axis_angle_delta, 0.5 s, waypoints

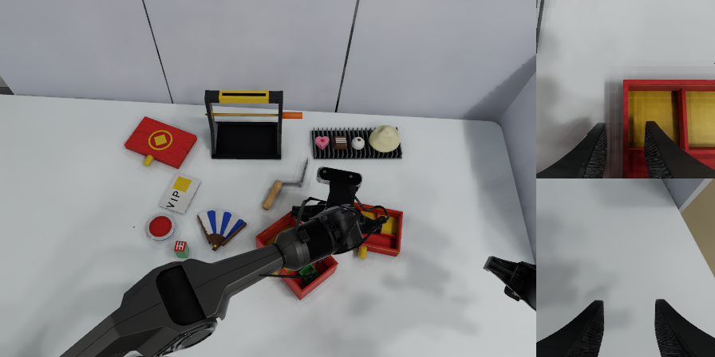R 217 -430 152, 30 -17 -94, -49 -87 0, 35. L 385 -153 38, 51 -10 -86, -17 -98 1, 25. Camera 11 -37 827, 50 2 -87, 5 -100 0

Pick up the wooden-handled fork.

right position: 0.0 0.0 0.0; gripper: 3.5
left position: 3.2 3.2 2.8; rotation: -0.60 -0.65 -0.47 2.9; gripper: 2.5
